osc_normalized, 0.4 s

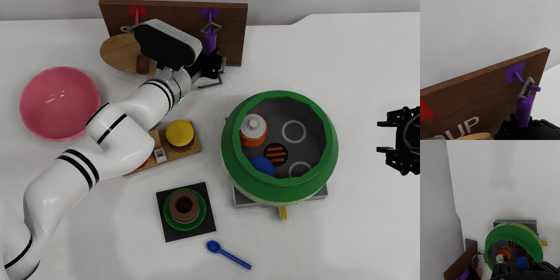R 340 -247 291, 40 25 -88, -91 3 -40, 31. L 571 -4 124, 68 -41 -61, -52 -86 0, 20. Camera 99 11 1040, 31 -1 -95, -4 -100 0

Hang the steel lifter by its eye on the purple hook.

[0.000, 0.000, 0.000, 0.000, 0.000, 0.000, -0.02, 0.015, 0.008, -0.027, 0.000, 0.000, 0.000, 1.00]
